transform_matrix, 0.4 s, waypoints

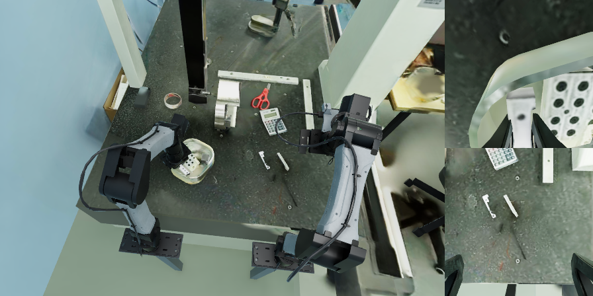R 278 -274 305, 46 2 -89, 1 -100 -2, 98. L 298 184 48, 5 -1 -100, 74 -67 4, 19. Camera -147 -13 932, 52 3 -85, 10 -99 2
right matrix: 0.890 0.013 0.456 0.278 0.004 -1.000 0.021 -0.274 0.456 -0.017 -0.890 0.305; gripper: 0.098
left matrix: 0.669 0.741 0.051 0.298 0.743 -0.670 -0.007 0.184 0.029 0.042 -0.999 0.048; gripper: 0.019

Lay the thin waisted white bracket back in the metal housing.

left matrix: 0.676 0.737 0.006 0.297 0.737 -0.676 -0.002 0.186 0.002 0.006 -1.000 0.037; gripper: 0.005
